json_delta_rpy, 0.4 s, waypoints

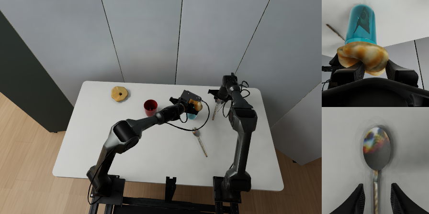R 500 -318 56, 9 -2 -100, -33 -95 -1, 30. L 419 -112 152, 65 -40 -64, 53 85 1, 39. Camera -153 8 1054, 51 3 -86, 3 -100 -1

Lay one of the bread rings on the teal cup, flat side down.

{"right": {"position": {"x": -2.4, "y": 3.7, "z": 0.8}, "rotation": {"roll": -0.2, "pitch": 0.8, "yaw": 0.0}}, "left": {"position": {"x": -0.5, "y": -3.2, "z": 4.2}, "rotation": {"roll": -0.8, "pitch": -0.7, "yaw": -1.2}, "grip": 0.33}}
